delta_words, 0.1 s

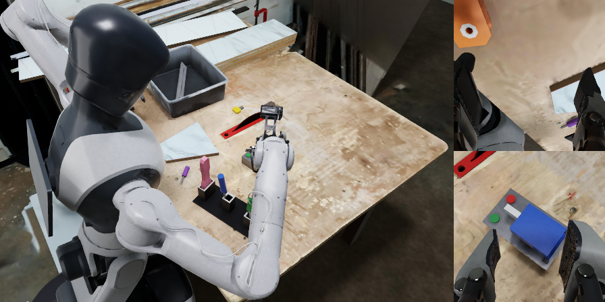R 151 815 827, 11 53 84, 99 0 -12, 53. L -398 913 1141, 16 99 -1, 95 -15 27, 77. Camera 1037, 0 73 69, 100 0 0

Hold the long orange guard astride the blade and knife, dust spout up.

R right 0 tipaway 0 close 1 L left 47 down 24 away 12 tipaway 1 ccw 7 tipleft 6 open 1
